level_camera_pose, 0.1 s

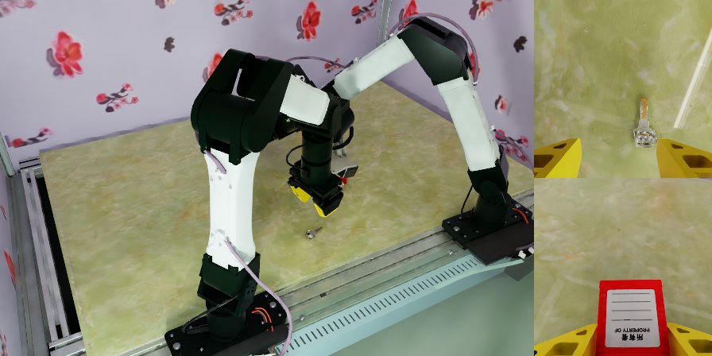R -1 620 1081, -53 63 56, 72 -1 69, 38. L 97 628 790, 4 99 16, 66 10 -75, 46. Camera 693, 0 58 81, 100 0 0
R500655520447563556572499569038 L524657447504599516566510425046

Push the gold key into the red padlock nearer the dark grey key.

R500656520447564556572499569000 L523659440499600500568500426047
